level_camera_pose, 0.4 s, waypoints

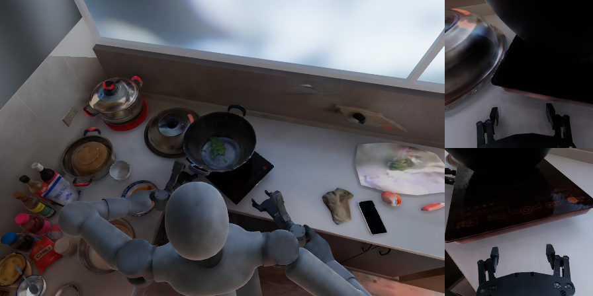R 149 1185 462, -49 37 79, 85 0 52, 70. L -201 1217 628, 39 42 82, 90 1 -44, 70. Camera 1235, -2 85 53, 100 3 0
R537796365451537579585500552070 L450804407539542582590501456070

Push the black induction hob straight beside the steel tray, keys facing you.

L456800412542538582589500454070
